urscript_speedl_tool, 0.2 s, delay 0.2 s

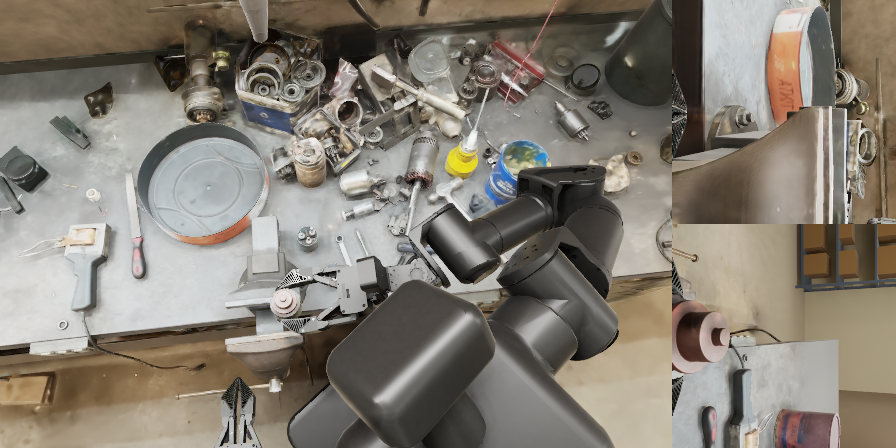R -96 759 148, -96 28 -11, -11 0 99, 52. L -191 921 21, -11 26 96, 99 0 11, 1. Camera 1001, 1 93 37, 100 -1 0

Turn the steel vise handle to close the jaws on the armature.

speedl(in_tool([0.000, 0.000, 0.000, 0.00, 0.00, 0.00]), a=5) # right
rq_move(227) # right
speedl(in_tool([-0.022, -0.004, 0.006, 0.00, 0.00, 0.00]), a=5) # left
rq_move(248) # left
